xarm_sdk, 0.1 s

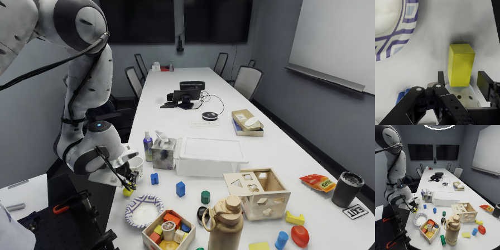R 385 148 56, 20 12 -97, -50 87 0, 48. Camera 153 -473 664, 62 64 -46, 71 -70 0
arm.set_servo_cartesian([385.1, 147.5, 55.7, 180.0, 13.7, -150.0])
arm.set_gripper_position(464)

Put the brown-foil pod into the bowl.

arm.set_servo_cartesian([374.9, 107.6, 86.8, 180.1, 11.1, -149.4])
arm.set_gripper_position(463)
